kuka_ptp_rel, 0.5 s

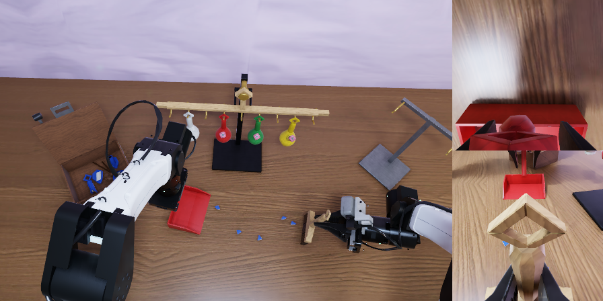R joints -17 106 49 -46 -74 -104, 285 -166 113, 22 94 -26, 97 -22 -1, 14. L joints -13 113 77 -54 -6 -90, 355 190 60, 4 9 -100, 98 -21 2, 48. Camera 66 59 849, 47 -1 -88, 1 -100 2

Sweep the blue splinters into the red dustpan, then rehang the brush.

R: PTP_REL {A1 0.00, A2 0.00, A3 0.00, A4 0.06, A5 0.00, A6 0.00}
R: GRIP(0.0)
L: PTP_REL {A1 -0.12, A2 0.05, A3 0.09, A4 -0.10, A5 -0.10, A6 0.04}
L: GRIP(6.2)
